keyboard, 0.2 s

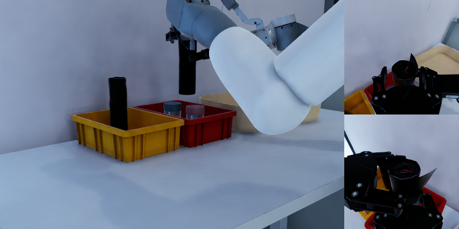R 41 79 1097, -95 27 16, 17 0 99, 50. L 40 26 1094, -2 23 97, 100 0 2, 72. Camera 290, 0 20 98, 100 0 0

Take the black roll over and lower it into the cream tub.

R> r2 w1 x40 L> r5 s20
